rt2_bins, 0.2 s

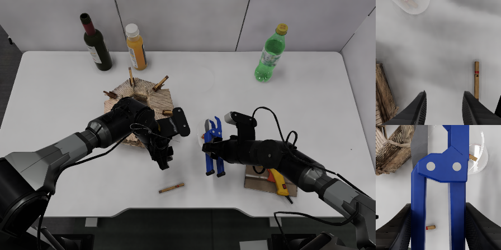R 258 -81 136, 34 51 -79, 3 -84 -54, 47. L 253 50 125, -2 -22 -97, -95 -29 9, 35. Camera -5 -8 859, 42 0 -91, 1 -100 0

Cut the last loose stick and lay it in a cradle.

0 128 128 128 128 128 128 136 111 130 114 138 129 128 164
